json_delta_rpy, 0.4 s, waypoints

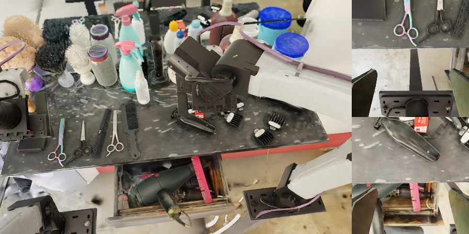R 222 -105 177, 53 0 -85, -3 -100 -2, 85. L 193 321 181, 47 0 -88, 0 -100 0, 86. Camera -127 2 709, 53 -6 -85, -11 -99 0

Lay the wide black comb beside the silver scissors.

{"right": {"position": {"x": -17.9, "y": -26.0, "z": 6.3}, "rotation": {"roll": -1.7, "pitch": 4.0, "yaw": 1.9}, "grip": 1.00}, "left": {"rotation": {"roll": 0.0, "pitch": -0.1, "yaw": 0.0}}}
